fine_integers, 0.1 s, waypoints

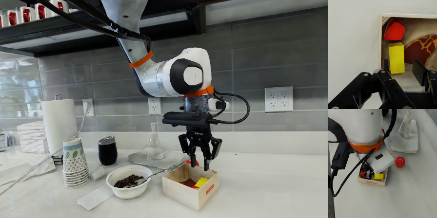R 474 -168 98, 0 0 -100, 23 97 0, 37. Camera -17 -312 333, 88 46 -11, 46 -89 -7
47350,-16820,9750,3643,31175,-35,3703

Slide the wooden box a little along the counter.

47314,-20033,7289,3596,31179,-53,3609
